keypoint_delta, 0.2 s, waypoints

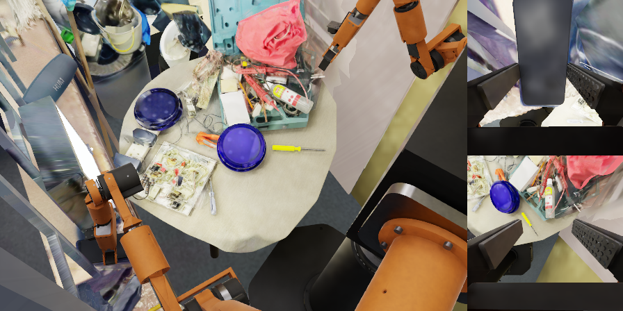R 273 858 838, -19 97 14, 59 0 81, 73. L -317 1043 346, -13 99 -2, -17 -1 99, 68. Camera 1202, 0 86 52, 100 0 0

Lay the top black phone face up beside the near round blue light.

R500500500 L500500501502499486497499512
